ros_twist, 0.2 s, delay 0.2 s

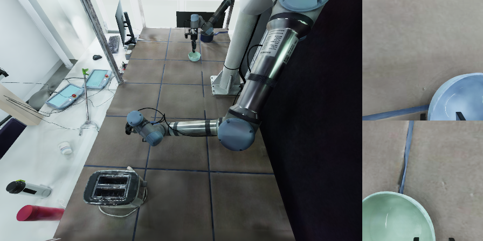R 293 -480 63, -3 24 -97, 15 -96 -24, 39. L 612 585 65, 0 -25 -97, -2 -97 25, 39. Camera 376 1056 922, 2 -57 -82, -100 -4 0

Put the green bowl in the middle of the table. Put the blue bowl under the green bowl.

right_twist: {linear: {x: 0.000, y: 0.000, z: 0.000}, angular: {x: 0.00, y: 0.00, z: 0.00}}
right_gripper: {position: 0.000}
left_twist: {linear: {x: 0.000, y: 0.000, z: 0.000}, angular: {x: 0.00, y: 0.00, z: 0.00}}
left_gripper: {position: 0.000}
